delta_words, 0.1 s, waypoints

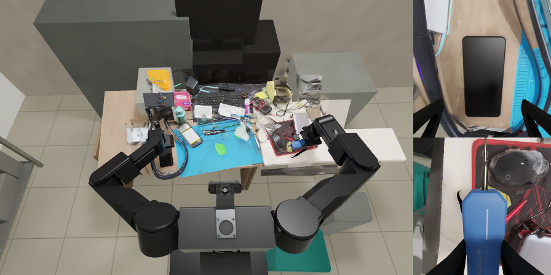R 485 1115 594, -18 98 6, -23 -10 97, 37. L -252 1120 580, -3 99 17, 98 0 19, 88. Camera 1207, -2 87 49, 100 2 0

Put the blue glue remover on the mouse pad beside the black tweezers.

R right 37 down 7 near 4 ccw 3 tipright 1 close 37 L down 1 near 1 cw 1 open 1
